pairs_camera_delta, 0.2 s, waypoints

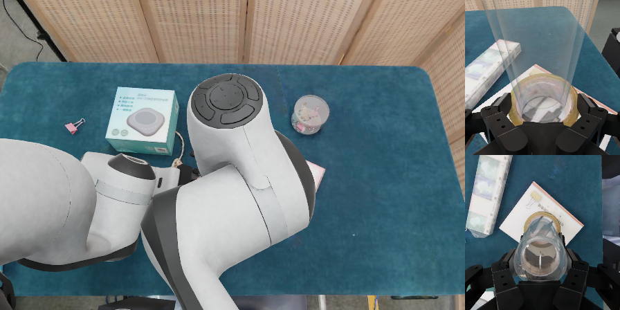R -10 64 592, -1 36 93, -12 93 -36, 60. L -25 124 742, 82 29 49, -12 93 -36, 85. Camera 835, 2 -36 -93

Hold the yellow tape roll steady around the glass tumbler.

R: position x=-1 y=+3 z=+9 rotation rx=-0.4 ry=-0.2 rz=+0.0 grip=-40 | L: position x=-1 y=+2 z=+7 rotation rx=+0.1 ry=-0.6 rz=+0.4 grip=+1
